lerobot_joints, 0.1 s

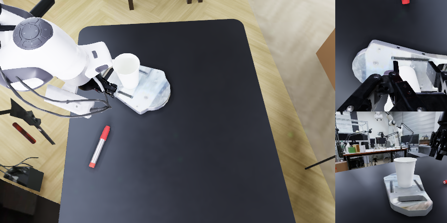R joints 17 9 9 -142 17 166 -53, 488 233 137, 19 19 -96, -88 48 -8, 46. Camera 649 -196 836, 3 45 -89, 100 -7 0
{"j1.pos": 16.6, "j2.pos": 9.3, "j3.pos": 9.0, "j4.pos": -141.8, "j5.pos": 17.3, "j6.pos": 165.9, "j7.pos": -53.4, "grip.pos": 52}

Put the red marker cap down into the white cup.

{"j1.pos": 8.0, "j2.pos": 5.2, "j3.pos": 15.9, "j4.pos": -147.8, "j5.pos": 41.2, "j6.pos": 167.5, "j7.pos": -80.9, "grip.pos": 51}
